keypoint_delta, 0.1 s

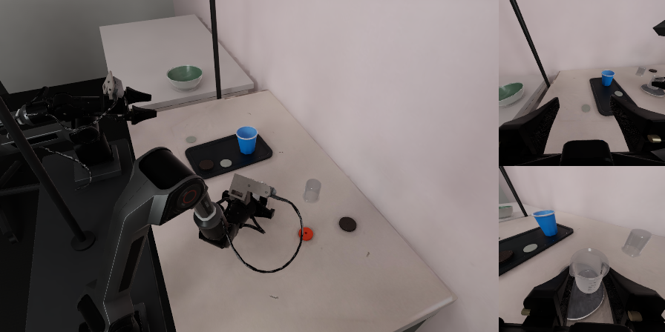R 28 660 587, 45 34 83, 88 -1 -47, 44. L -310 537 840, 89 26 37, 39 0 -92, 94. Camera 702, 0 69 73, 100 0 0

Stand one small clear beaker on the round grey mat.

R505490507516466503491464517
